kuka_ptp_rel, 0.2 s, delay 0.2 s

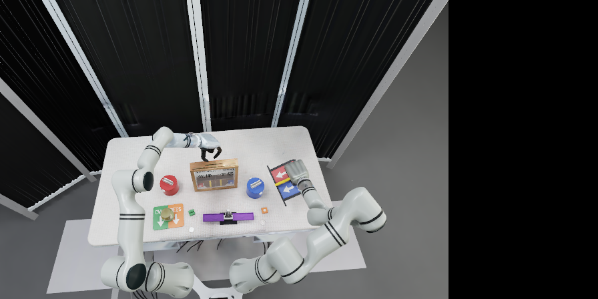R joints 38 -36 1 -120 -53 53 -35, 392 -367 186, 6 16 -99, 96 25 9, 9, tips -14 100 102, -31 111 131, -29 87 77, -41 86 60, -60 81 55. L joints -105 -75 19 -38 143 48 -108, 491 -10 236, -54 -13 -83, 50 -84 -19, 31, tips 17 93 114, 42 118 139, 36 84 80, 49 85 63, 64 81 53. Camera -121 -46 1233, 55 -2 -83, -6 -100 -1

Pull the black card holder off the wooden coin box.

R: PTP_REL {A1 4.54, A2 -6.47, A3 1.07, A4 -0.41, A5 14.93, A6 8.06, A7 -5.75}
R: GRIP(0.0)
L: PTP_REL {A1 0.15, A2 -0.05, A3 -0.18, A4 0.01, A5 0.01, A6 0.09, A7 0.06}
L: GRIP(29.1)
